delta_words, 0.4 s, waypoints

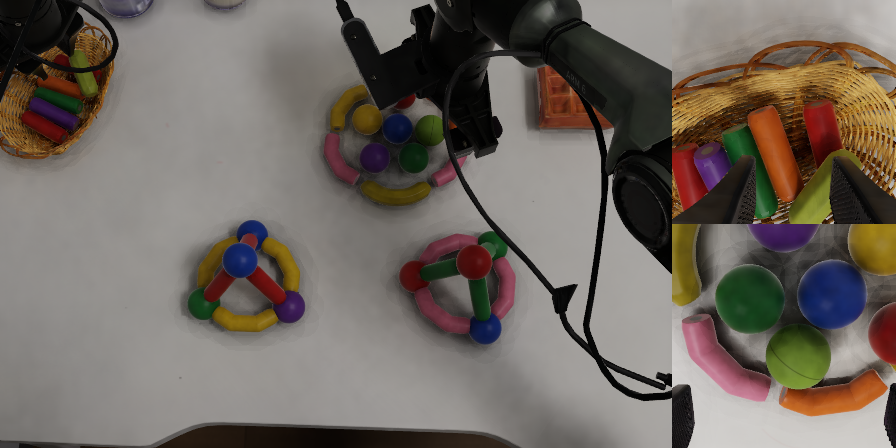R 106 744 407, -1 100 2, -37 -2 93, 84. L -316 735 474, -13 99 10, 63 0 77, 32. Camera 805, -1 93 36, 100 1 0

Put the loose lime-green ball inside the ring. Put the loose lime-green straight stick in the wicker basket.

R right 53 up 31 near 39 tipnear 1 tipright 1 open 6 L right 2 up 42 near 1 tipaway 3 tipright 1 open 40
